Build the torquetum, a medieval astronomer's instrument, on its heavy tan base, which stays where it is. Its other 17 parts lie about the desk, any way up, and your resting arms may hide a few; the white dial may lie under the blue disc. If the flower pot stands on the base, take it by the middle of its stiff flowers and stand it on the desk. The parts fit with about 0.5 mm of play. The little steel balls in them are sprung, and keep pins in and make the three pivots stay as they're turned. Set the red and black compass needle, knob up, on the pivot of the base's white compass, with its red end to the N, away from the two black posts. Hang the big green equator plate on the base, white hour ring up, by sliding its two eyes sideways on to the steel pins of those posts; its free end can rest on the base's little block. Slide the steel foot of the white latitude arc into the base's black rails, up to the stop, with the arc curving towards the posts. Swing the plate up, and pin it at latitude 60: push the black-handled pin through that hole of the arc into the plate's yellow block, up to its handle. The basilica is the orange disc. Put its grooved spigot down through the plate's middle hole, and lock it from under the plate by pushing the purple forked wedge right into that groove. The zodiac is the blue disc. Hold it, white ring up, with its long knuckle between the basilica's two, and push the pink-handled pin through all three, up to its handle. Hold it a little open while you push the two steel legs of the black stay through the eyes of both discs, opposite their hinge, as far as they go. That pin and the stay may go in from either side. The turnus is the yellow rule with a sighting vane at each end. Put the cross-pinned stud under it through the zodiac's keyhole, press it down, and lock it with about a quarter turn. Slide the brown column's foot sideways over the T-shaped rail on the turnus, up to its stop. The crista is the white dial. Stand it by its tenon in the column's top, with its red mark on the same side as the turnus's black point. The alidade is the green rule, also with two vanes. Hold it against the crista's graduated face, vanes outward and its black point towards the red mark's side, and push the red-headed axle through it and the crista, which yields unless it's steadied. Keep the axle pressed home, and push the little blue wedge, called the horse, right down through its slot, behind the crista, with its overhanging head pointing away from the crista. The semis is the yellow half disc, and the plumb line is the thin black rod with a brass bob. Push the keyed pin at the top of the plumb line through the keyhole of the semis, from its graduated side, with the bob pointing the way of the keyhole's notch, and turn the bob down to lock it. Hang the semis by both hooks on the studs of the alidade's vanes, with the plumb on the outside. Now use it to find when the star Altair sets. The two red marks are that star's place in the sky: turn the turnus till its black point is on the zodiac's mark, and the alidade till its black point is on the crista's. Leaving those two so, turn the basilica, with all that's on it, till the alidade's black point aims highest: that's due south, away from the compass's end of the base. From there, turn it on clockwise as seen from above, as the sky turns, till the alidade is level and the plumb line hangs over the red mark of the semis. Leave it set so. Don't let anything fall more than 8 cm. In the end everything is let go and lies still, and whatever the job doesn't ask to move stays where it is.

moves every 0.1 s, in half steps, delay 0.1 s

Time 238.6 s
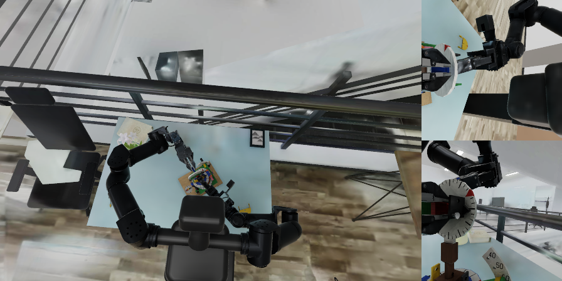C568 R486788306431507572512599502018e600762243 L480777315545547424412513455008e400728301

Le501490504
hold
hold
hold
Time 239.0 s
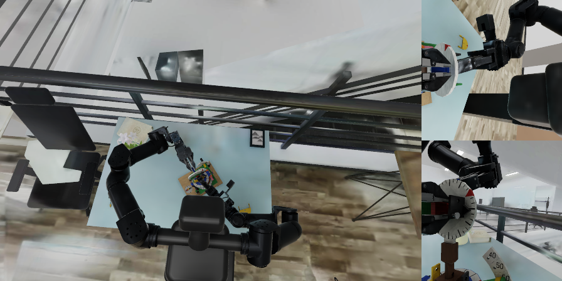C568 R486788306431507572512599502018e600762243 L480778315545547424412513455008e400728302

hold
L500504500
L502508499
L502512499
L502516499501498502492
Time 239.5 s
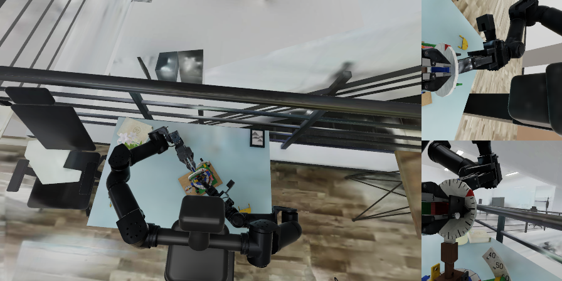C568 R486788306431507572512599502018e600762243 L481778315545547424412513455008e401728302

L502516499
L500516500
L499514498
L497512499e503494503
